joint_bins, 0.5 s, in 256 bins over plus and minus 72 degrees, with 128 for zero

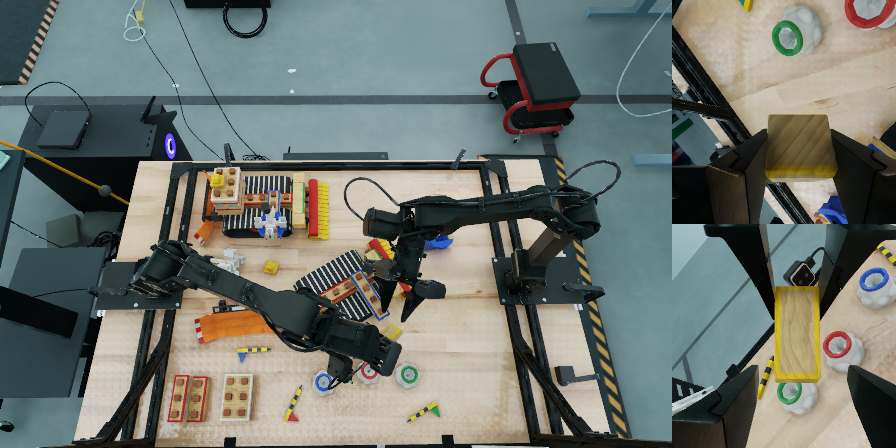R joints -6 94 69 -48 -57 -31, -110 -110 187, -83 23 -51, 52 64 -56, 48. L joints -22 122 108 -38 -12 104, -172 -76 172, -2 -64 -77, 52 65 -55, 31. Camera -304 19 1016, 43 -1 -90, -1 -100 0

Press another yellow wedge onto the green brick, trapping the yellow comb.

129 129 139 111 144 153 157 136 112 98 142 135 131 0
